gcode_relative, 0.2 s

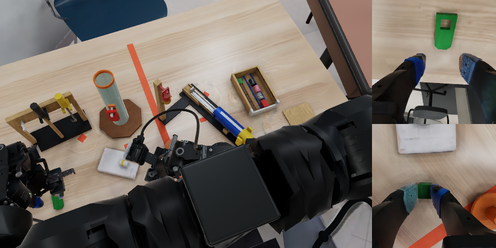R 196 61 20, 27 33 -90, 78 -63 0, 15. L 214 307 43, -17 2 -99, 2 -100 -3, 38. Camera -46 67 798, 39 -16 -91, -37 -93 0

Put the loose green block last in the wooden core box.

T1 G91 G1 X2.7 Y-1.1 Z9.4 A0.2 B-0.2 C0.3 S0.0
T2 G91 G1 X0.0 Y0.0 Z0.0 A0.0 B0.0 C0.0 S38.6
